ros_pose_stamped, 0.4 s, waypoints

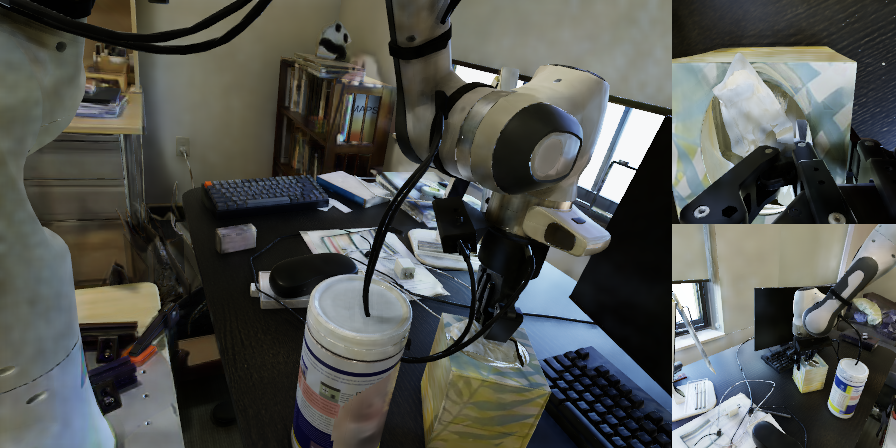R 507 -29 101, -7 -5 -100, 55 83 -8, 25. Camera 91 -337 467, 44 79 -43, 89 -43 13
pose: {position: {x: 0.5070, y: -0.0289, z: 0.1013}, orientation: {x: -0.288, y: -0.957, z: 0.034, w: 0.025}}
gripper: {position: 0.0254}

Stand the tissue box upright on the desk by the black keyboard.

pose: {position: {x: 0.5084, y: -0.0251, z: 0.0964}, orientation: {x: -0.276, y: -0.960, z: 0.035, w: 0.012}}
gripper: {position: 0.0602}
